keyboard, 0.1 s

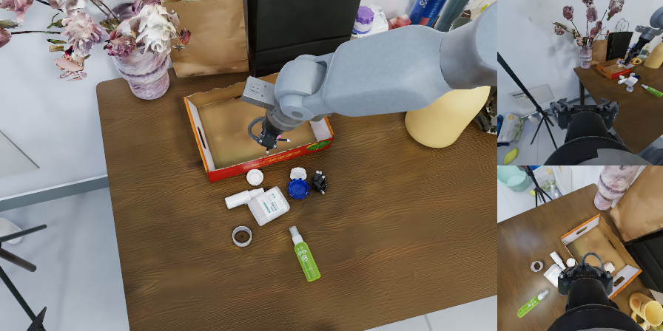R 26 919 471, -22 96 18, 29 -11 95, 7. L -400 830 113, 11 58 81, 99 3 -15, 102. Camera 1047, 0 91 41, 100 0 0

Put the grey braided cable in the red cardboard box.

R> a16 f7 w14 i1 e1 j1 x5
